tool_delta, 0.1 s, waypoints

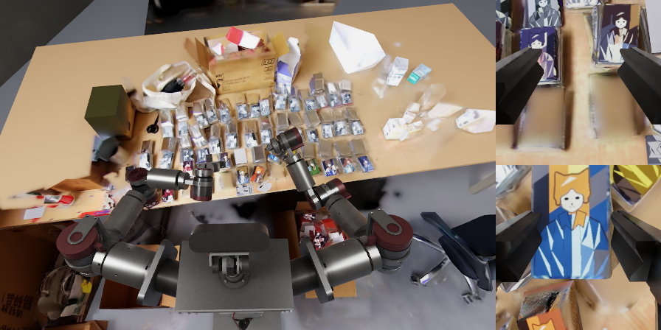R 125 1133 707, 11 89 44, 82 17 -55, 49. L -191 1085 626, -6 82 56, 99 0 11, 57. Camera 1216, -2 87 50, 100 2 0

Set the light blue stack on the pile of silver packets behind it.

R501498502503499493461 L500500500500500500501
